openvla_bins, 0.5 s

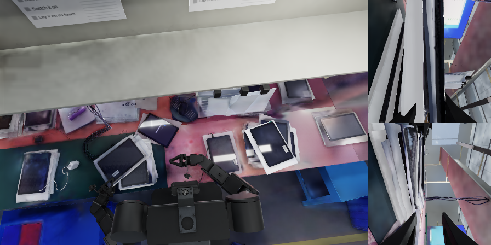R -75 230 1142, -100 5 -2, 0 -37 -93, 31. L -418 338 1138, 41 -86 32, -4 -36 -93, 24. Camera 1262, -1 -37 -93

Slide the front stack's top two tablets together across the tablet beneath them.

128 128 128 128 128 128 80 160 160 115 128 127 126 0
